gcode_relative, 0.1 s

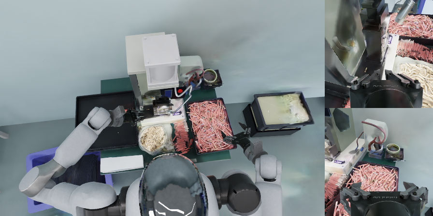R 308 -347 185, 80 20 -56, 26 -97 3, 102. L 433 73 131, 23 -68 -69, -96 -28 -4, 13. Camera -6 12 1288, 38 -3 -92, -11 -99 -2

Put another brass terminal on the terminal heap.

T2 G91 G1 X13.7 Y0.6 Z-3.6 A0.4 B-0.2 C-1.3 S13.9
